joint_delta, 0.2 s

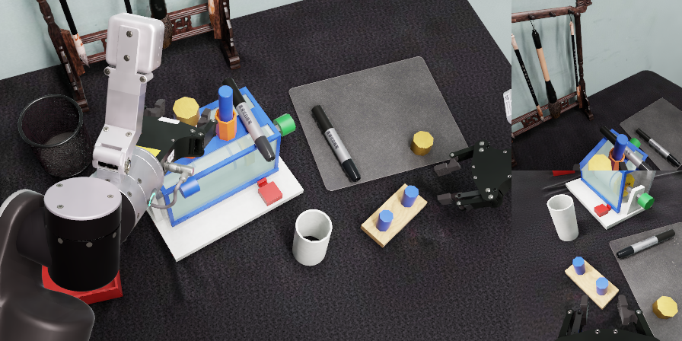R joints 17 57 -25 -70 29 -5 70, 423 -307 73, 26 78 -56, 95 -32 -1, 36. L joints -26 16 25 -110 -38 65 12, 534 23 224, 73 -44 -53, -53 -85 0, 48. Camera 119 59 840, 46 -14 -88, -29 -96 0

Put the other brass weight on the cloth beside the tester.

R523512471504511497501499 L472517541538449457541499
